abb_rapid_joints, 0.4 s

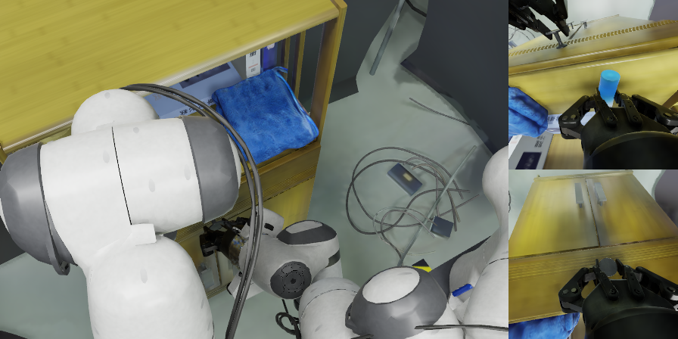R joints -70 -73 137 -134 16 204 83, 401 86 59, 73 10 -68, 0 99 14, 43. L joints -22 24 9 -149 9 199 -14, 515 182 168, 43 -8 -90, 17 99 0, 34. Camera -83 256 1197, 44 -24 -87, -48 -88 0
T_ROB_R: MoveAbsJ [-70.0,-73.3,136.9,-134.0,16.4,203.6,82.9], vmax, fine, tool0;
T_ROB_R: g_MoveTo 42.5;
T_ROB_L: MoveAbsJ [-22.2,23.7,9.4,-148.7,8.5,198.5,-14.2], vmax, fine, tool0;
T_ROB_L: g_MoveTo 34.3;

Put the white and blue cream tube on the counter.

T_ROB_R: MoveAbsJ [-69.2,-75.0,136.4,-133.0,17.4,202.7,83.2], vmax, fine, tool0;
T_ROB_R: g_MoveTo 9.7;
T_ROB_L: MoveAbsJ [-22.4,23.3,9.5,-148.9,8.4,198.1,-14.1], vmax, fine, tool0;
T_ROB_L: g_MoveTo 69.8;
